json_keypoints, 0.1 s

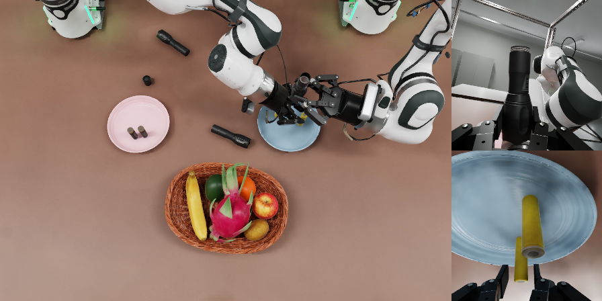R 399 247 66, 12 70 -71, -98 18 1, 36. L 426 201 274, -24 -94 26, -94 29 18, 38. Camera 856 33 1050, -33 -2 -94, 0 100 -2
{"right": {"points": [384.5, 163.2, 150.6, 426.5, 241.8, 65.5, 371.6, 251.7, 65.8]}, "left": {"points": [454.5, 312.9, 242.7, 398.8, 209.0, 279.4, 453.1, 192.2, 268.8]}}

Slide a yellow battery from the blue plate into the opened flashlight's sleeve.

{"right": {"points": [386.1, 167.4, 148.5, 427.7, 246.1, 63.3, 372.3, 255.4, 63.3]}, "left": {"points": [454.4, 312.8, 242.7, 416.5, 203.4, 276.0, 435.3, 197.6, 272.3]}}
